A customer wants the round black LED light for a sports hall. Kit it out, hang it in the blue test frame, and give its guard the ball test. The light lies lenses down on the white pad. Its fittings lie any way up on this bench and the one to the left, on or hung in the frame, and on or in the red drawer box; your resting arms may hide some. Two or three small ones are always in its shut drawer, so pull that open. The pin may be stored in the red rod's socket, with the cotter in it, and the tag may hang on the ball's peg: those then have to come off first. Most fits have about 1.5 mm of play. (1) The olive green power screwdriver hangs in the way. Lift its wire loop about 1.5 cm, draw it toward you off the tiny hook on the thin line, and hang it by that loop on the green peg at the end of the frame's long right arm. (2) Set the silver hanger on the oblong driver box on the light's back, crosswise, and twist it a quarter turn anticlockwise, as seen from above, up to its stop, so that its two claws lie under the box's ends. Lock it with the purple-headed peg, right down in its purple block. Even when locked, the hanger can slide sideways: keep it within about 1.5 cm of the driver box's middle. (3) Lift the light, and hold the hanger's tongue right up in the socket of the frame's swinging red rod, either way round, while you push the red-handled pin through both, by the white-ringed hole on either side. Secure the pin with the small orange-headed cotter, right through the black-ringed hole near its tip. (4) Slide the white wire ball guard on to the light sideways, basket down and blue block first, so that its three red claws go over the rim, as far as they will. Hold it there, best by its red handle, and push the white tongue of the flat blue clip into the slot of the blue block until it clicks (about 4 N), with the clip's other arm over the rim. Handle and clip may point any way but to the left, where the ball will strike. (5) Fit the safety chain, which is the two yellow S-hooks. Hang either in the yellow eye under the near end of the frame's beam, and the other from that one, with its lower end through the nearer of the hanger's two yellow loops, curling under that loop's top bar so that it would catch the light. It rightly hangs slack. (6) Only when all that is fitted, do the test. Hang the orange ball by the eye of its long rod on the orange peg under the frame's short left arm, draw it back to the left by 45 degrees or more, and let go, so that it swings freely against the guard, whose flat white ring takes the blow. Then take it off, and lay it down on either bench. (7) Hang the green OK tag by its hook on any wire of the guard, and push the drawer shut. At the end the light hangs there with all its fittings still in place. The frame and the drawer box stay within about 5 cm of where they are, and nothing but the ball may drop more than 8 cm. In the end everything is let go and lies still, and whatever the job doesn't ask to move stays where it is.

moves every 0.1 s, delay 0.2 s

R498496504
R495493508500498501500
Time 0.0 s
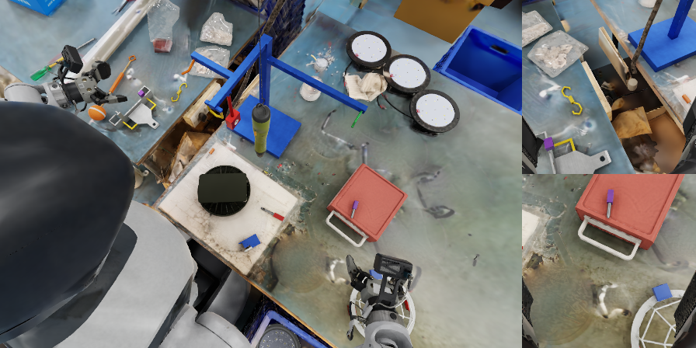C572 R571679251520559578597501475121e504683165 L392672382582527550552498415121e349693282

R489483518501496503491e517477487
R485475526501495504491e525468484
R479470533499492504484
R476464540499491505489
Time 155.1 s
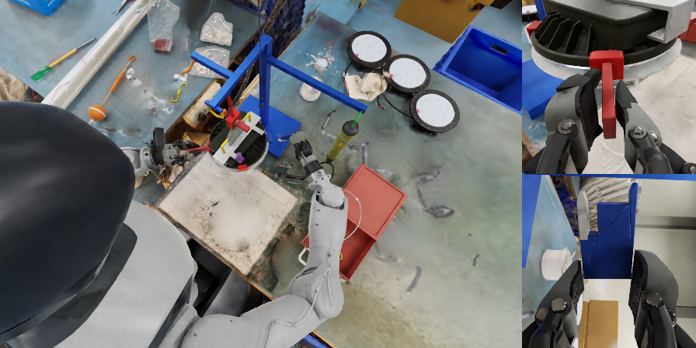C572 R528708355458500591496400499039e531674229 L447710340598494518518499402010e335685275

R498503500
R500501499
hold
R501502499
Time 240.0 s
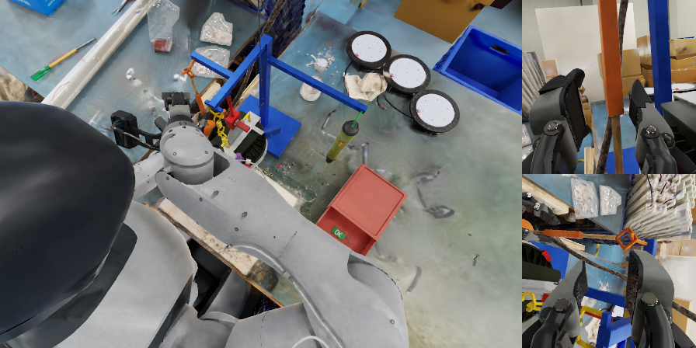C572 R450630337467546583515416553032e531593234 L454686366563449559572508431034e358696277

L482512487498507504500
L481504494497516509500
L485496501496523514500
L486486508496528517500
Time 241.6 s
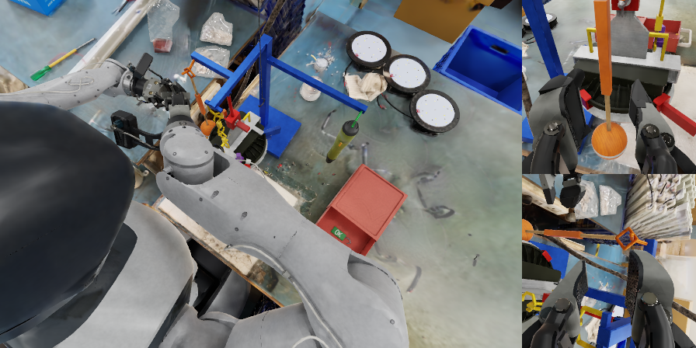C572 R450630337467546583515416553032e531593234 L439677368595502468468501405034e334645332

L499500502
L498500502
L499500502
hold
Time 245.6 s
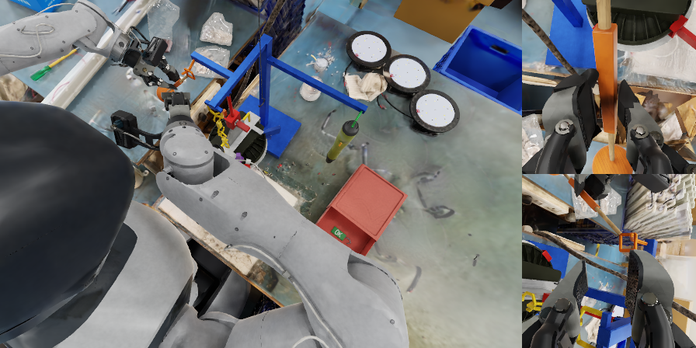C572 R450630337467546583515416553032e531593234 L435667375570568481459517410014e337607333

L490491508504498505490
L497499504
L498500504
L498500503
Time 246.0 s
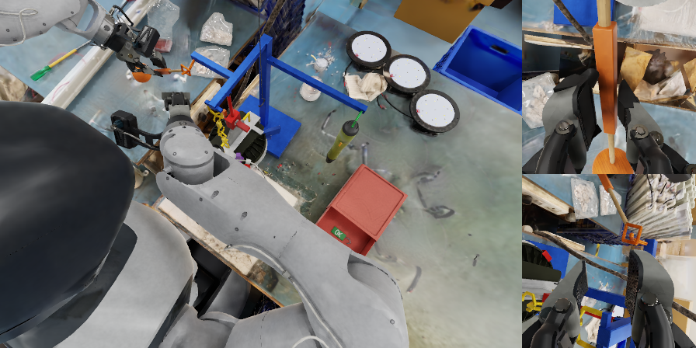C572 R450630337467546583515416553032e531593234 L427661380560580491459521411014e341590328

L498501503
L498501504
L498500504
L498500503
L498500503501500500540
L498501503501500500540
L500500502500500500539
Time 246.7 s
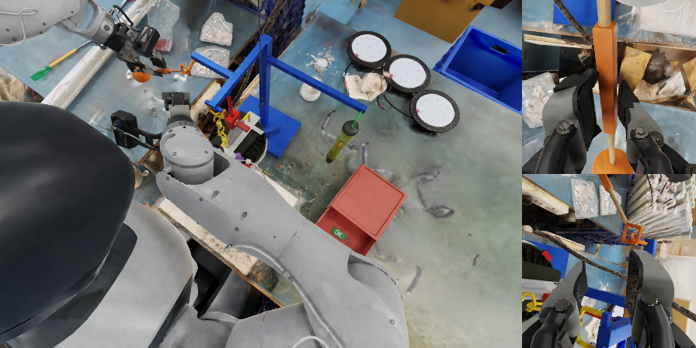C572 R450630337467546583515416553032e531593234 L427661380559580492459521411017e341590328

L501500500500500500519
L501500499500500500506
hold
hold
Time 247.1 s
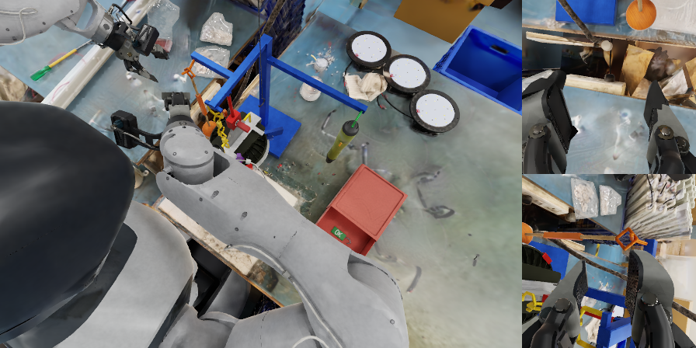C572 R450630337467546583515416553032e531593234 L427661381560580492459522411060e341590328

hold
hold
hold
hold
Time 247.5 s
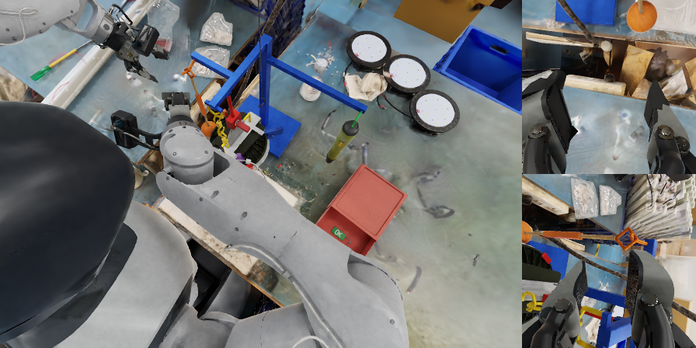C572 R450630337467546583515416553032e531593234 L427661381560580492459522411060e341590328

hold
hold
hold
hold
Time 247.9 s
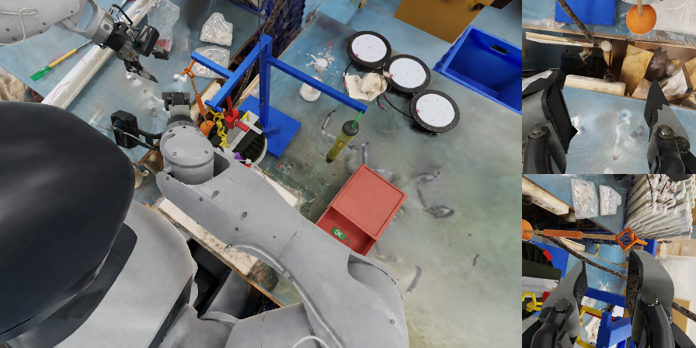C572 R450630337467546583515416553032e531593234 L427661381559580492459522411060e341590328

hold
hold
hold
hold
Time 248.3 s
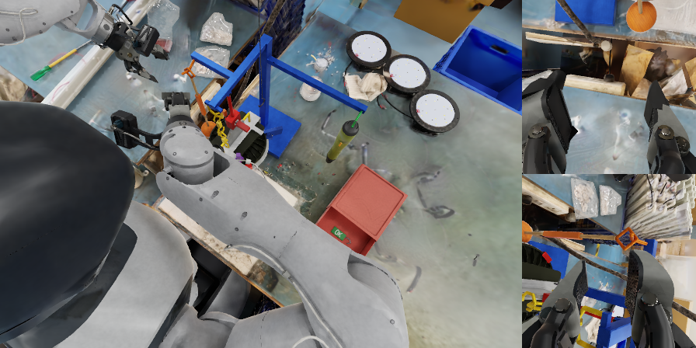C572 R450630337467546583515416553032e531593234 L427661381559580492459522411060e341591328

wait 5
L501502498500499497500
L502504496501497494500
L505509491500494487500
L508511487500491481500e467527487
L510516481500488474493e459541480
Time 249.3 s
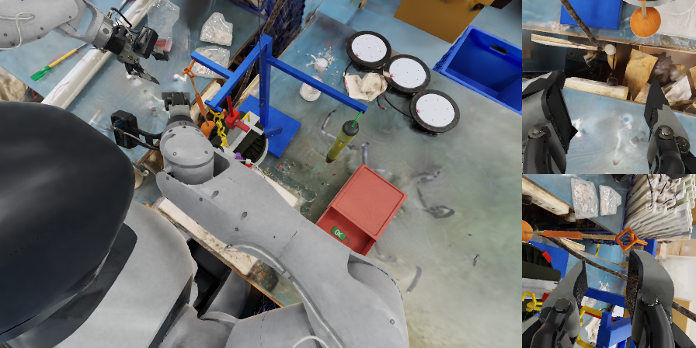C572 R450630337467546583515416553032e531593234 L428662381565576496464526410060e337594326

L512517477500486469493
L515519472499486466491
L512521473500485467494
L511526472499485469492
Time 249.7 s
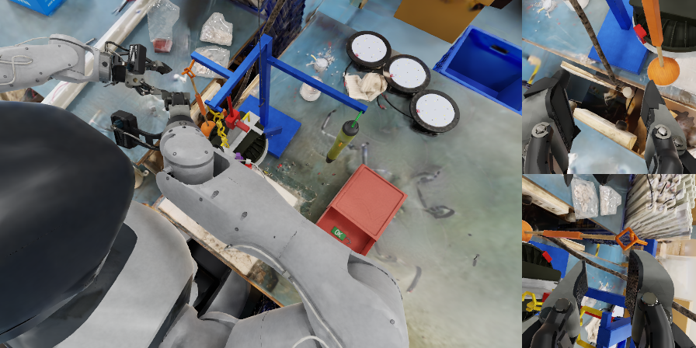C572 R450630337467546583515416553032e531593234 L433667375589543513496536407053e324608321

L512527471498486468495
L512527471498486468493
L512527473498486468495
L511523478498487471494
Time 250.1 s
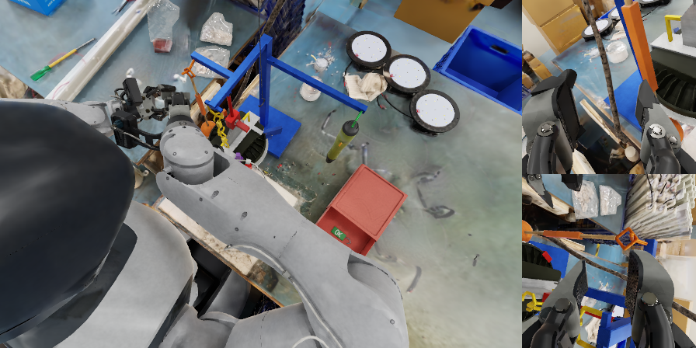C572 R450630337467546583515416553032e531593234 L438674366593496535535532412044e322626322

L510522481499488474500e519592468
L508516486500490480500e520574465
L503514492498491484500
L502508495500494489500
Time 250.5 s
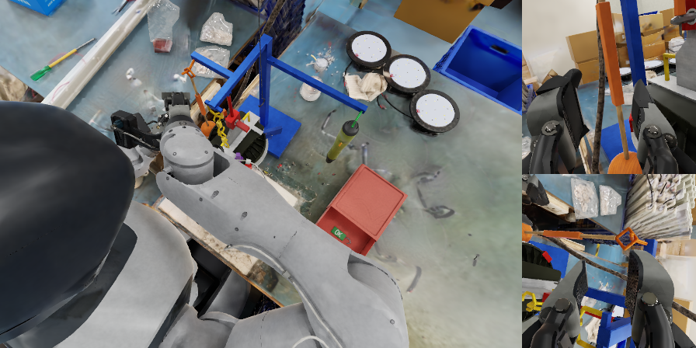C572 R450630337467546583515416553032e531593234 L442682357577461550559513420038e328661317

L502506496500496494500
L501504498
L500502499
hold
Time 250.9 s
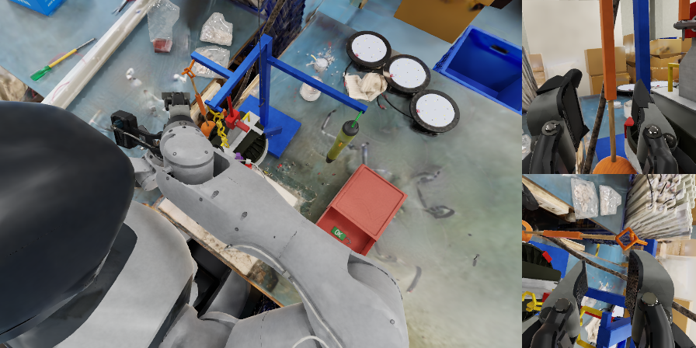C572 R450630337467546583515416553032e531593234 L443685355567451556566504425037e334675310

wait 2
L504498502
L508494506
L516486513500501500500
L521481517
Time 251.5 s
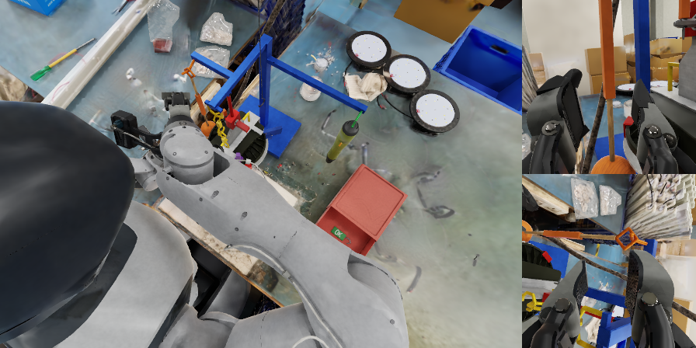C572 R450630337467546583515416553032e531593234 L444685356567452557566503425037e334675310

L520479516
L518482514500501499500
L513487511e507506500
L509490508e506506498
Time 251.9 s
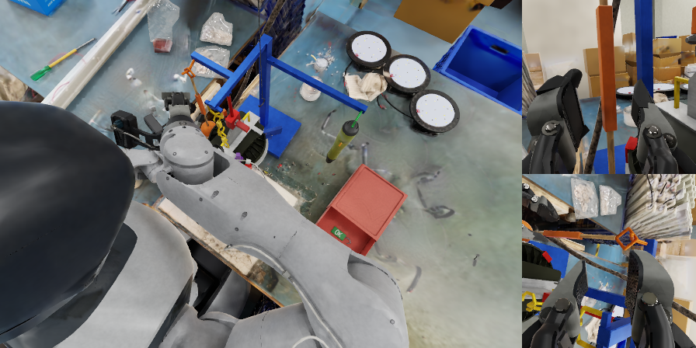C572 R450630337467546583515416553032e531593234 L452679362568453556565503424037e338676313

L503496504500499500463
L501499501500499500463
L501499501500500500477
L501499500500500500486
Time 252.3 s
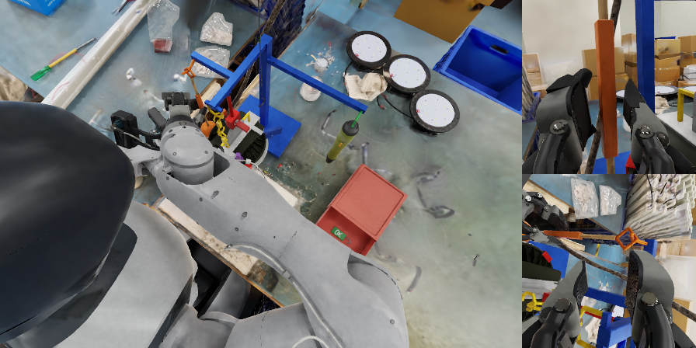C572 R450630337467546583515416553032e531593234 L455676364568453556565503424019e340677313

L500499500500500500486
L500499500500500500486
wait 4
L497497502502500502490
L493494504504500505490
L489492502505500506490
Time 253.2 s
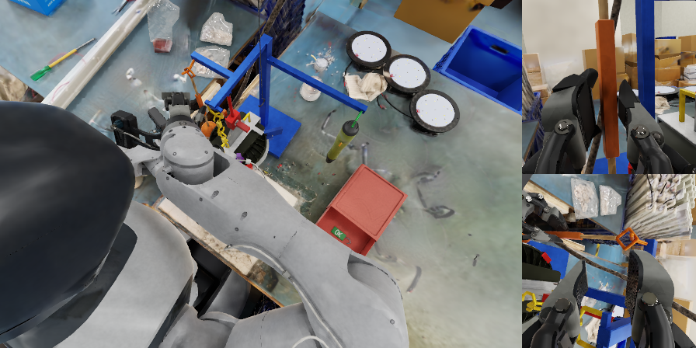C572 R450630337467546583515416553032e531593234 L455676364568453556565504424015e339676314

L487490499504500506490
L489491494502500504490
L491490490
L490494486
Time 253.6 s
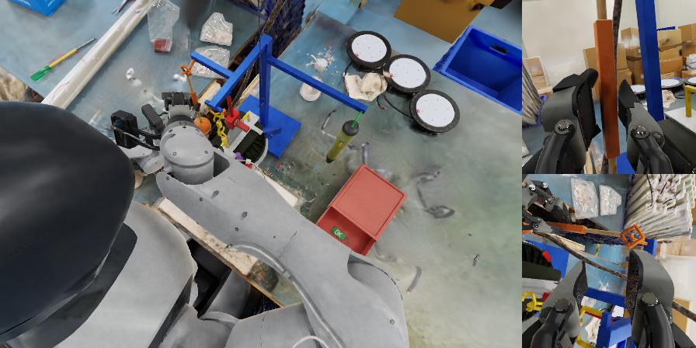C572 R450630337467546583515416553032e531593234 L451673365572455554564513425015e334670315

L488495483
L490498486e490496491
L493499490e493499491
L491503496498498501490
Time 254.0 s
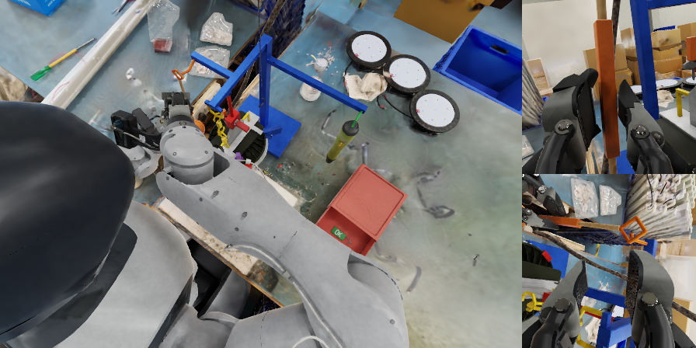C572 R450630337467546583515416553032e531593234 L446670359572455553564514424015e329666315

L488507499495497502490
L476516502489494504490
L466522503484491505490
L457531503479490507490
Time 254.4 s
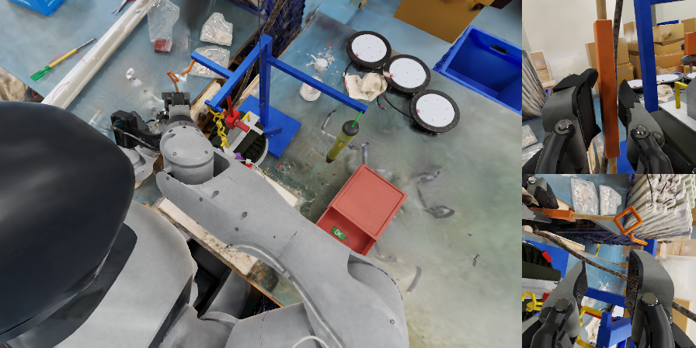C572 R450630337467546583515416553032e531593234 L442672358571460558567510426015e325663312

L450536505476489509490e476462487
L452539511475491511490e481454497
L456540517475493512490
L464540524475497513490
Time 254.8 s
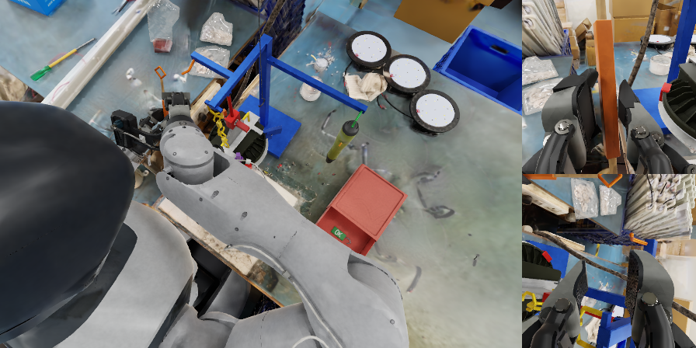C572 R450630337467546583515416553032e531593234 L424685361563490577577496436015e319648311

L471541527475501513490
L472547537473503515490e475497456
L467546547474504518490e450529426
L468553556467504516490e448545432
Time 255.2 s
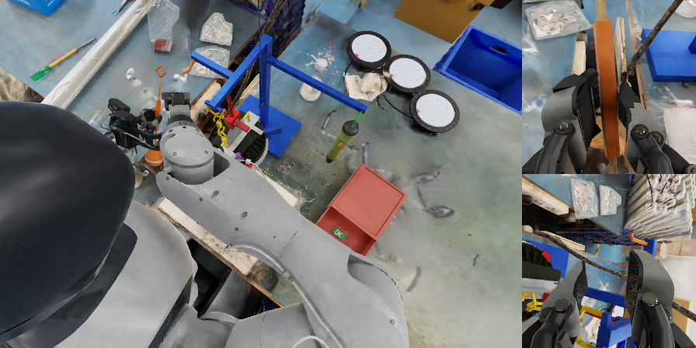C572 R450630337467546583515416553032e531593234 L411700369559526576580486442015e325623327

L469559565462506517490e465547458
L469562570460509518490e488543489
L470560572460510519490e516535522
L471556570462510518490e546524549
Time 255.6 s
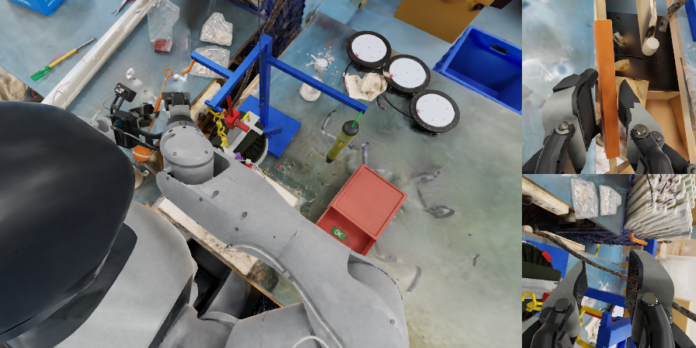C572 R450630337467546583515416553032e531593234 L402717382555556562581483444015e323620324

L472554567463510517490e577515570
L483544551475508513490e581500569
L493532538487506509490e576486561
L501515523498501503490e556471543
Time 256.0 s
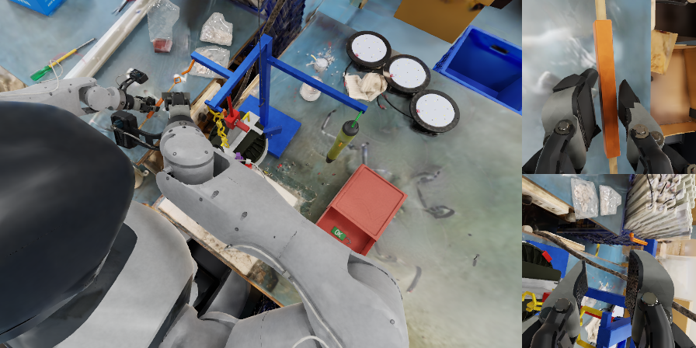C572 R450630337467546583515416553032e531593234 L392738399547584527579473445014e327636328

L499512504e540464531
L499507500e534460528
L499504499e533458528
Le532457527
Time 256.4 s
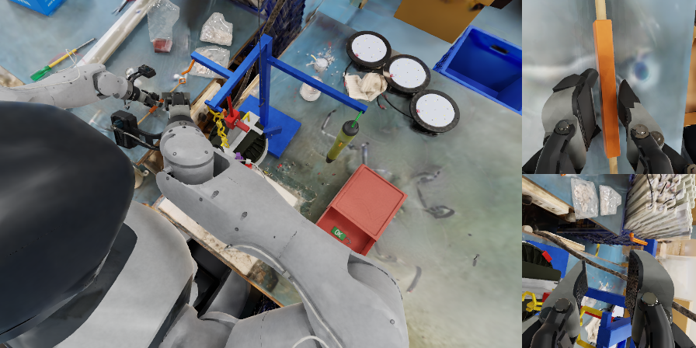C572 R450630337467546583515416553032e531593234 L392744407544588520579474444014e338643336

Le532457527
Le532457527
Le532457527
Le532457527
Le532457527
L500500500500500500515
L500500500500500500515
L500500500500500500512
hold
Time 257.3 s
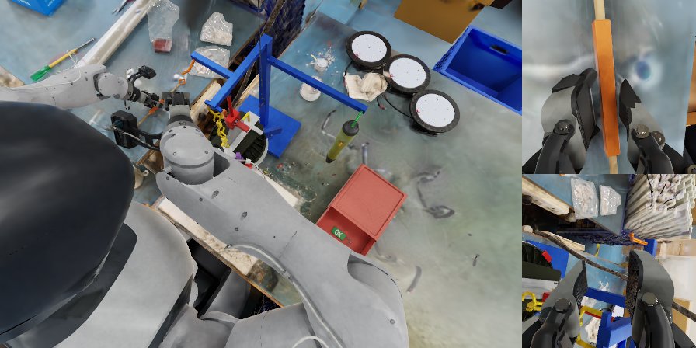C572 R450630337467546583515416553032e531593234 L392745407543588520579474444021e338644336

hold
hold
hold
hold
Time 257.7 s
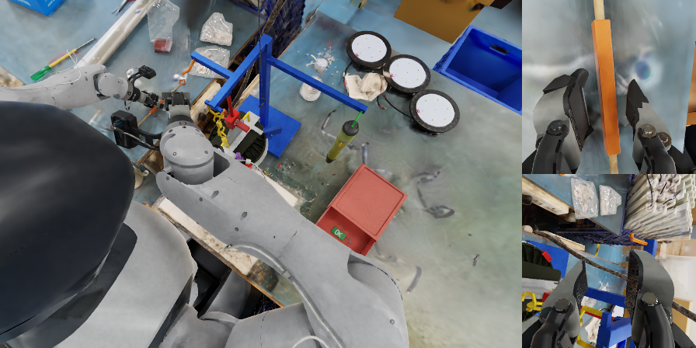C572 R450630337467546583515416553032e531593234 L392745407543588520579474444028e338644336

hold
hold
hold
hold
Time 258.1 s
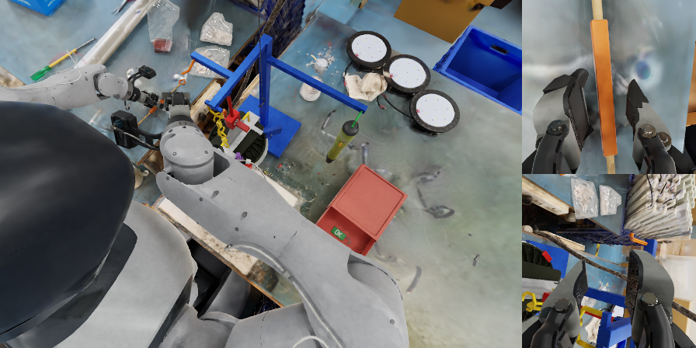C572 R450630337467546583515416553032e531593234 L392745407543588520579474444028e338644336

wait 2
R505500498500503501500 L497493498
R510500495499506503500 L494487497
R522500488497513508500 L490473497
R533499483497519511500 L490462497
R544499477496526514505 L494465500501500499507e482492486
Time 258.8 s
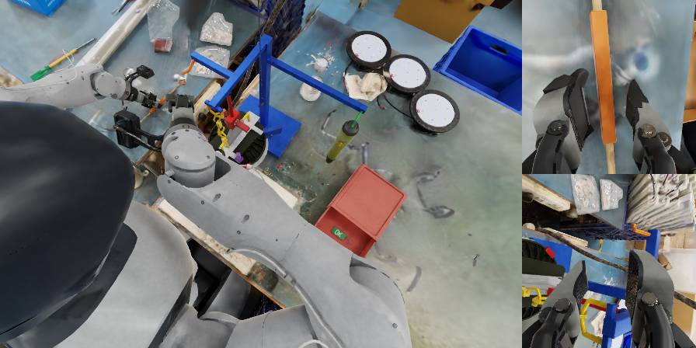C572 R454630336471546584523418553032e532594232 L390742406543588519579474444028e335642334

R552500472495531517505e518517476 L499474501501500499507e488499489
R554499470495532518507e518520477 L500488500
R554502470495532520500 L499497500
R553504470496531520506
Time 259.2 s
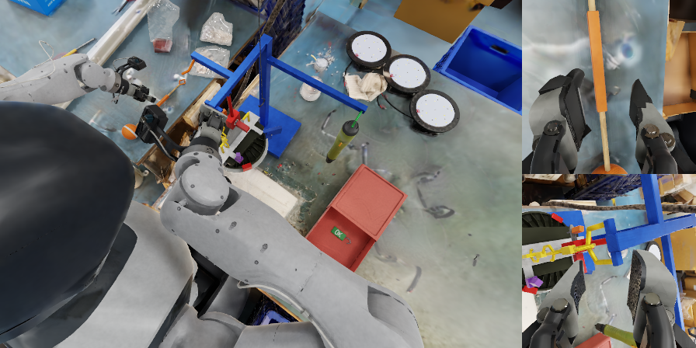C572 R473631326497548588560431540037e538597223 L388730406544588520579473444034e330638331

R553506469496531520500
R552508467497532520506
R551510467499532521500
R549514466500530522500e508520466
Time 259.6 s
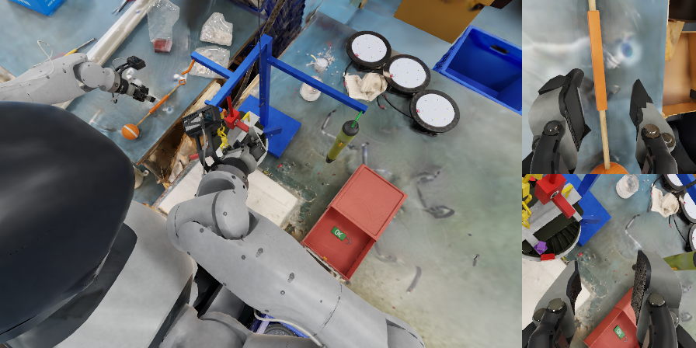C572 R495634313521557579589456508044e542603212 L388730405544588520579473444035e329638330

R549518465500530522500
R552522462500530524500
R529512478501520513500
R532511476503525513500e452440448
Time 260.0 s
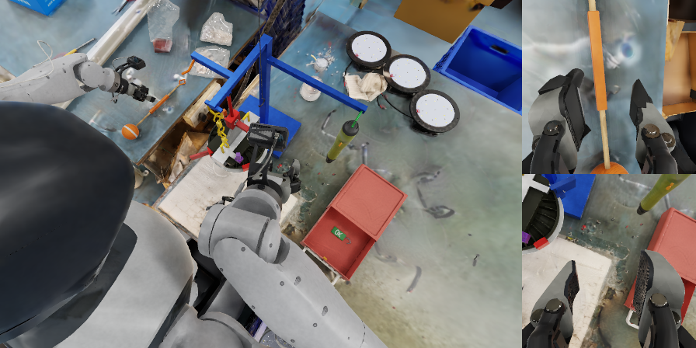C572 R514641299532568566594486470047e543607197 L388730405544588520579473444035e329638330

R546518465503533517500e453457447
R559525455504539523500e461482446
R558530456504539524500e473498457
R551534461503536523500e485507471
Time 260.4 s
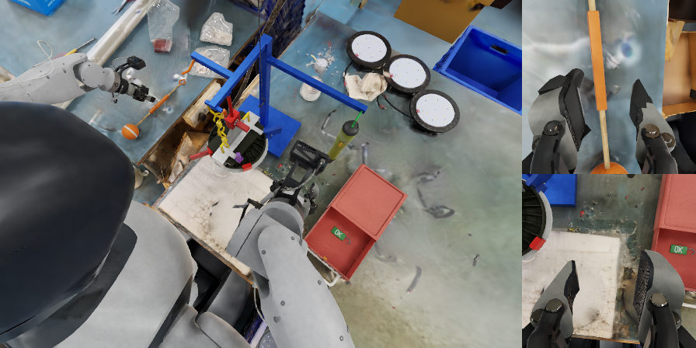C572 R525649290534575557582507443047e532596180 L388730405544588520579473444035e329638330

R542537471501530520500
R536540476501527519500
R532546481500526520500e508510502
R530549484499525519500e508503509
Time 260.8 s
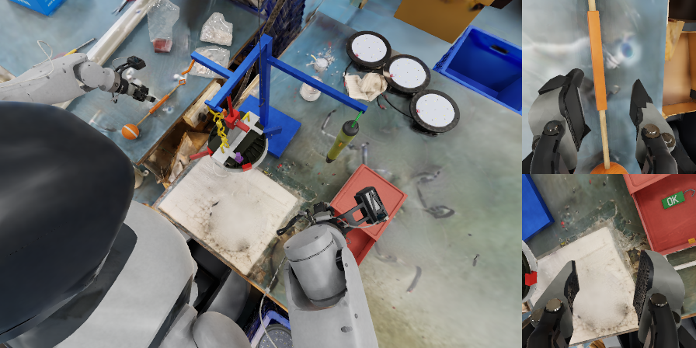C572 R543663276533584543540530413047e527597170 L388730405544588520579473444035e329638330

R530553486497524518500
R527556488496523518500
R525560493496522517500e518499534
R523562497496521517500e518494544
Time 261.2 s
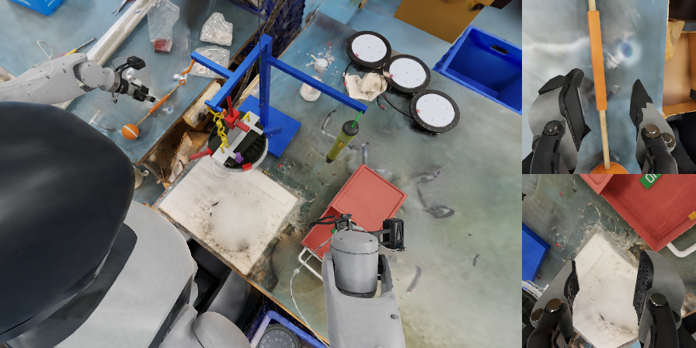C572 R556682270523592533498534406047e532601174 L388730405544588520579473444035e329638330

R524563494493520515500
R522564495493520516500
R519558496494518514500
R518552497495516512500
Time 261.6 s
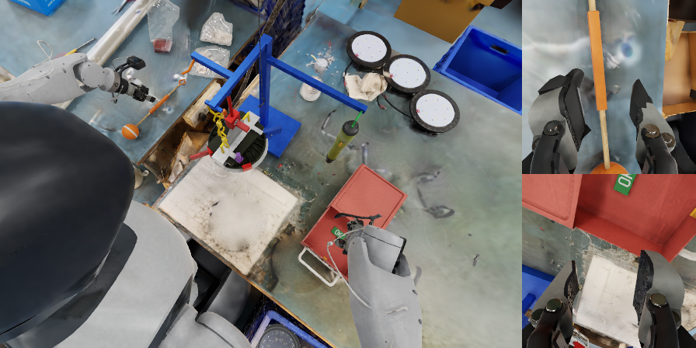C572 R565706270508597524461525411047e539604188 L388730405544588520579473444035e329638330

R514541498496512510500
R512534498497509507500
R507522499498506505500
R505514499498504503500e501504517
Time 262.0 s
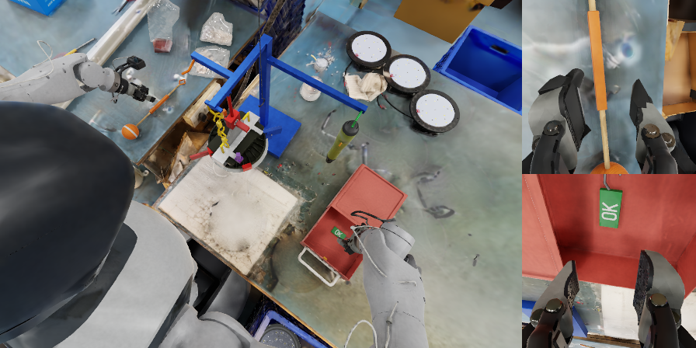C572 R571724269495598518440512421047e545611202 L388730405544588520579473444035e329638330

R502506500e500499512
R502503499
hold
hold
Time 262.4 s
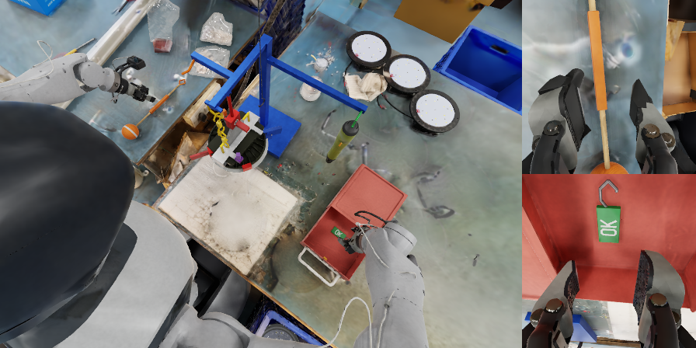C572 R573729269492598517436508424047e546613208 L388730405544588520579473444035e329638330

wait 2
R499505501501500500492
R497510503501500500492
R494520505500500500495
R492527509
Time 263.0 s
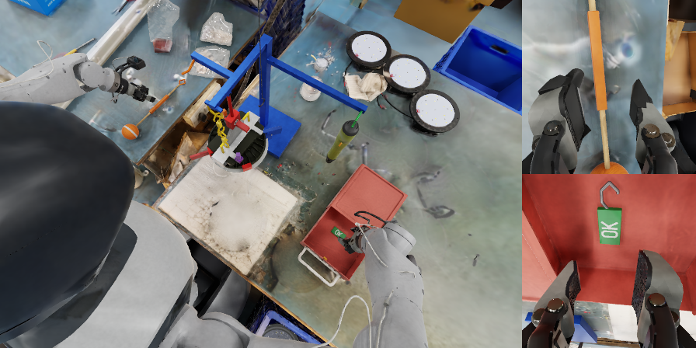C572 R573731269493598517436509424043e546614209 L388730405544588520579473444035e329638330

R492528507
R495525505
R497517503
R498512502
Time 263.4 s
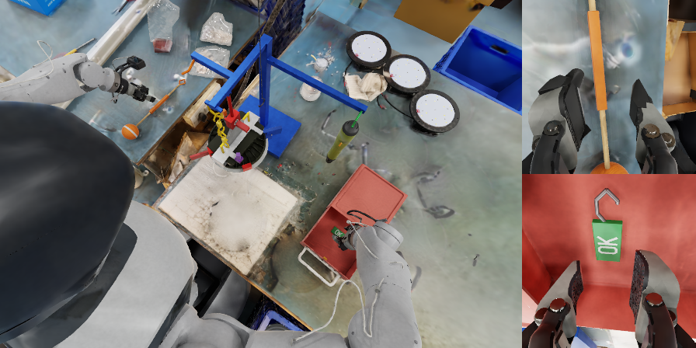C572 R571740272493598518436509424040e547619214 L388730405544588520579473444035e329638330

R499505502
R499501502
R500500502
hold
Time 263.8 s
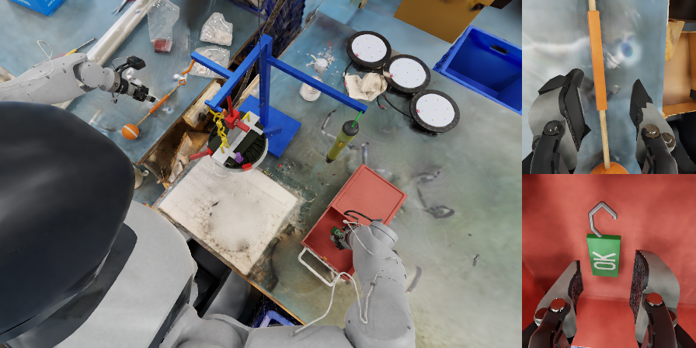C572 R570745272493598517436508424040e547622217 L388730405544588520579473444035e329638330

hold
R499499502
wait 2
R500501500
R500502500
R500503500
R500504500500501501500
R500504500
R500504499
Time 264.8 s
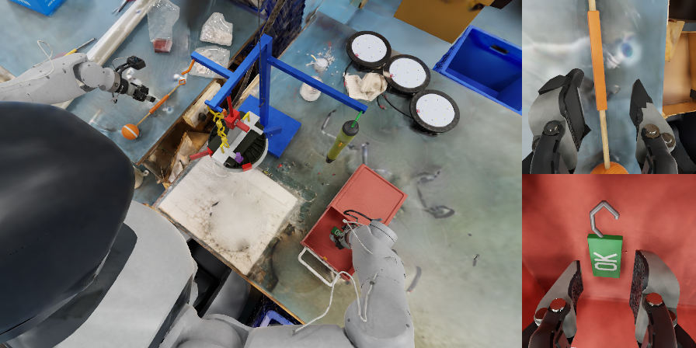C572 R570745273492598518436509424040e547622217 L388730405544588520579473444035e329638330

R499503499
R500503500
R500502500
hold
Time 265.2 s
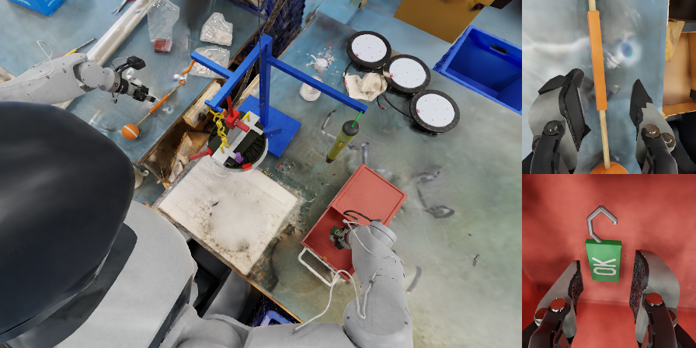C572 R570747273492598518435508424040e547623218 L388730405544588520579473444035e329638330

R500500500
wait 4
R500499500
R500499500500500500460
R500499500500500500460
R500499500500500500474
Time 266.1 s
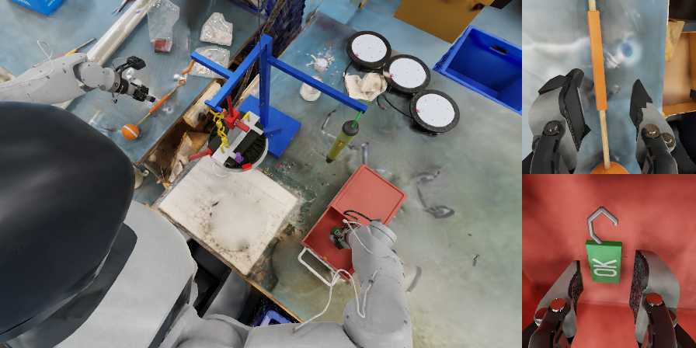C572 R570747273492598518435508424033e547624218 L388730405544588520579473444035e329638330

R500499500500500500477
R500499500500500500477
R500500500500500500477
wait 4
R498500496
R495500494
R495500493
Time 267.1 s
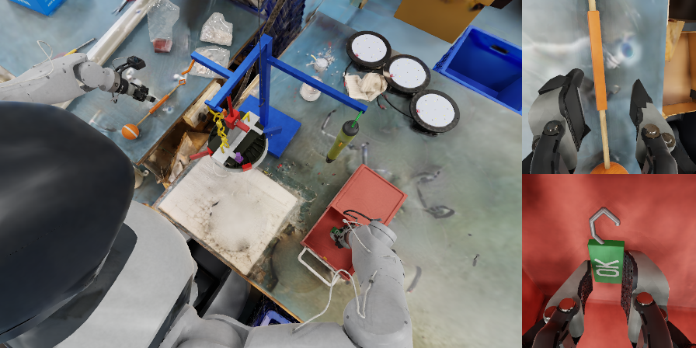C572 R570746273492598518435508424024e547623218 L388730405544588520579473444035e329638330

R496500494
R498500497500500500514
R500499499500500500511
R501499500500500500508
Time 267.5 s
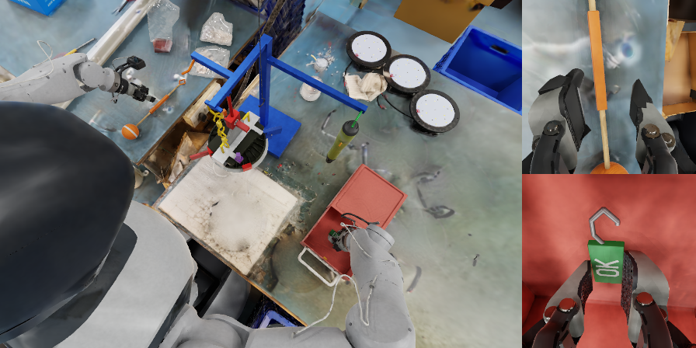C572 R568747270492598518435508424024e547623215 L388730405544588520579473444035e329638330

hold
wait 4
R500500500498499501500
R500500500495498503500
R500501501495498503500
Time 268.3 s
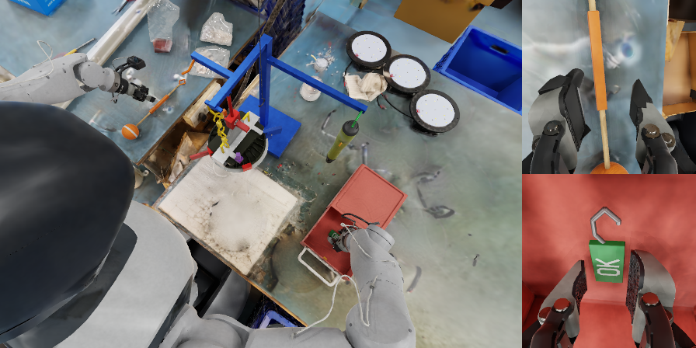C572 R568746270491598517435507424034e547623216 L388730405544588520579473444035e329638330

R500501501495499503500
R499501501497499502500
R499500502
hold
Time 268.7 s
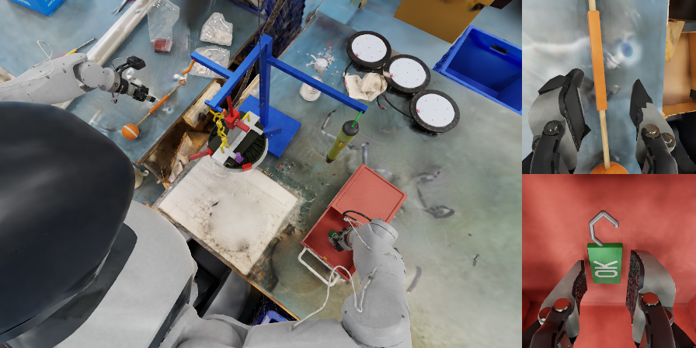C572 R568747270487599510436500423034e547623220 L388730405544588520579473444035e329638330

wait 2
R499501501
R499502501
R499503500
R499503501
R500503501
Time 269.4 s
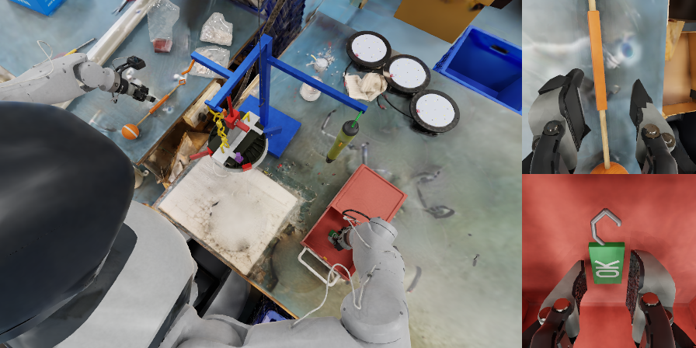C572 R568747270487599510437499422034e547624221 L388730405544588520579473444035e329638330

R500500500
R500500500
R500499500
hold
